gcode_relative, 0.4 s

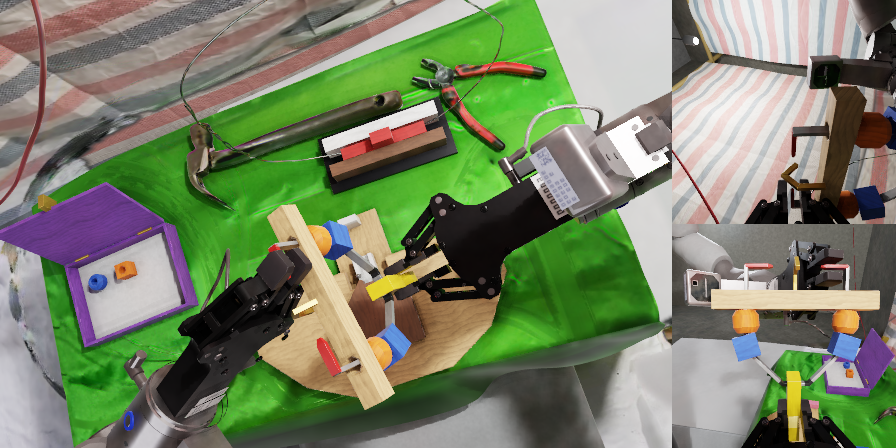R 315 -67 257, -17 98 -14, 99 17 0, 11. L 336 -8 374, 42 -83 37, 6 -38 -92, 11. Camera 278 -105 713, 21 16 -96, -29 -93 -22

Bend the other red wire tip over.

T1 G91 G1 X0.0 Y0.0 Z0.0 A0.0 B0.0 C0.0 S0.0
T2 G91 G1 X-2.2 Y4.3 Z-1.8 A-0.1 B-0.1 C0.0 S9.2
